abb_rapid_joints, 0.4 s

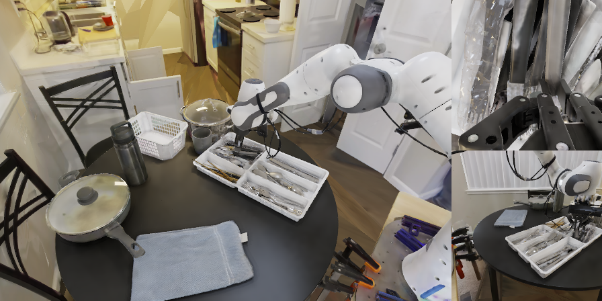R joints -18 63 7 -73 2 143 -49, 751 -146 46, 14 9 -99, -56 83 0, 15. Camera 198 559 785, 51 -58 -63, -76 -65 -1
MoveAbsJ [-17.7,63.1,7.2,-73.2,2.2,142.6,-49.3], vmax, fine, tool0;
g_MoveTo 15.5;

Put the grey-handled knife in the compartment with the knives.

MoveAbsJ [-21.1,48.2,8.2,-92.9,5.0,148.1,-48.4], vmax, fine, tool0;
g_MoveTo 0.1;
